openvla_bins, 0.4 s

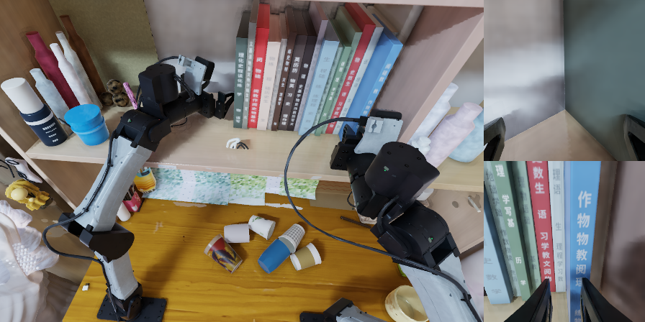R 238 -65 504, 12 -73 67, 99 10 -7, 26. L -62 -196 636, 62 -50 60, 78 49 -39, 97. Camera 868, 1 -68 -74

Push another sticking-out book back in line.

129 114 142 128 134 135 67 128 128 128 128 128 128 255
